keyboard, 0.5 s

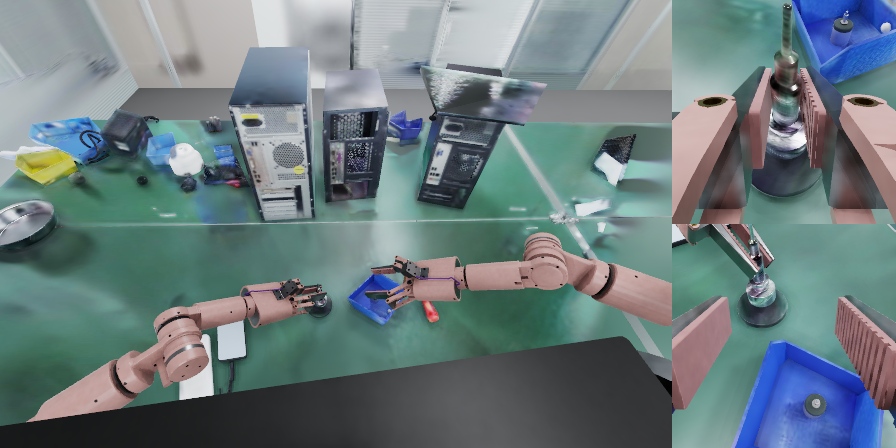R 96 605 319, -78 57 24, 29 -1 96, 55. L -34 669 325, 70 57 44, 54 0 -84, 15. Base. Head -6 50. Camera 756, 1 78 63, 100 -2 0

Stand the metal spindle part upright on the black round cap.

L> a2 f10 z36
